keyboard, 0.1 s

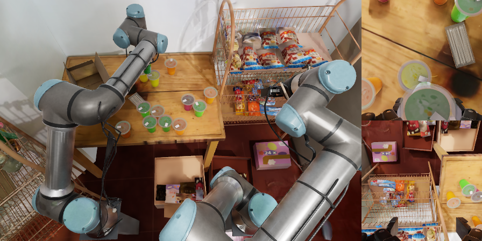R 347 657 470, -2 88 47, -100 -1 -3, 88. L -195 897 855, 0 100 0, -90 0 -44, 75. Camera 1066, 0 88 48, 100 0 0

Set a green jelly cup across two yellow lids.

L> f4 x40
